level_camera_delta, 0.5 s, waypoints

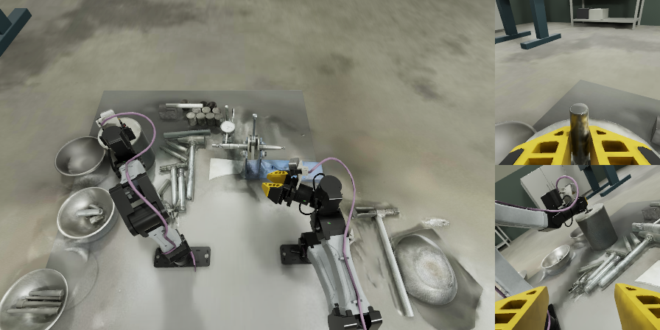R 80 681 356, -92 2 39, 35 45 82, 50. L -481 716 607, -54 9 84, 84 1 54, 11. Camera 969, 2 85 52, 100 -2 0

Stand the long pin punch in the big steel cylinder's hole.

R500500500500500500499 L502504502502502501489
